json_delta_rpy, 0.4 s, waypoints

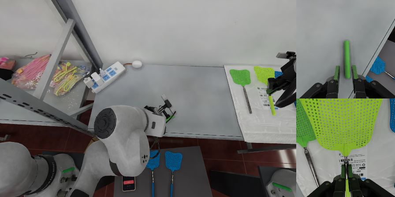R 412 -481 53, -5 2 -100, -5 -100 -2, 8. L 235 44 58, 29 -41 -86, -82 -58 0, 27. Camera 66 71 654, 42 6 -91, 7 -100 -3

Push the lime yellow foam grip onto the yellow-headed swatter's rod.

{"right": {"position": {"x": 7.6, "y": -23.6, "z": -16.0}, "rotation": {"roll": -1.0, "pitch": -0.6, "yaw": 1.6}, "grip": 0.00}, "left": {"position": {"x": -0.1, "y": 0.8, "z": 0.3}, "rotation": {"roll": -0.5, "pitch": -0.3, "yaw": 0.4}}}
